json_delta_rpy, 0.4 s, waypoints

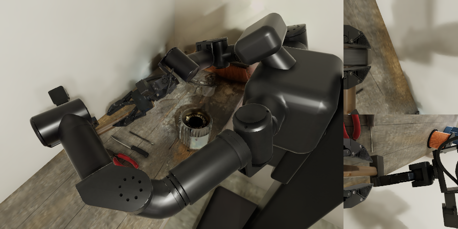R 485 246 187, 56 70 -44, 81 -36 46, 44. L 567 307 150, 44 -43 -78, -49 -85 20, 36. Camera -19 613 816, 38 -58 -72, -85 -53 -1

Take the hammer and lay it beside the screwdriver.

{"right": {"position": {"x": 1.6, "y": -5.3, "z": -10.2}, "rotation": {"roll": -0.9, "pitch": 0.5, "yaw": -0.4}, "grip": 0.52}, "left": {"position": {"x": -0.1, "y": -4.4, "z": 6.2}, "rotation": {"roll": -1.1, "pitch": -0.2, "yaw": -0.4}, "grip": 0.00}}
